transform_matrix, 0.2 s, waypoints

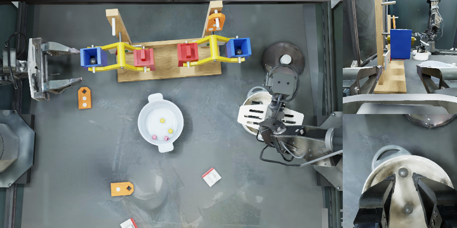R 115 -238 25, 45 -6 -89, -14 -99 -1, 26. L 201 231 114, 10 -99 5, -100 -9 3, 59. Camera -2 -9 857, 12 1 -99, 1 -100 -1
right matrix: 0.881 -0.145 0.451 0.115 -0.133 -0.989 -0.059 -0.238 0.455 -0.008 -0.891 0.025; gripper: 0.026
left matrix: 0.023 -0.995 0.096 0.201 0.050 -0.095 -0.994 0.231 0.998 0.028 0.048 0.114; gripper: 0.059

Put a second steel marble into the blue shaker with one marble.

right matrix: 0.880 -0.147 0.451 0.118 -0.132 -0.989 -0.064 -0.240 0.456 -0.003 -0.890 0.019
left matrix: 0.020 -0.995 0.096 0.201 0.050 -0.095 -0.994 0.231 0.999 0.025 0.048 0.114
